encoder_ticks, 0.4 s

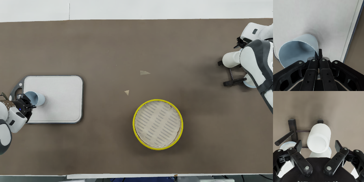R joints 3 27 -8 -90 3 118 -106, 684 -449 100, -1 -1 -100, 98 20 -2, 88. L joints 1 -8 7 -143 -1 144 97, 474 510 79, 11 1 -99, -99 -9 -11, 3. Camera 457 11 896, 10 1 -99, -2 -100 -2
2079,2355,1952,1024,2085,3386,838,88,2063,1958,2122,416,2033,3682,3157,3

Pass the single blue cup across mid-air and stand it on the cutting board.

2078,2367,1955,1013,2090,3410,834,89,2063,1964,2122,416,2033,3685,3157,3
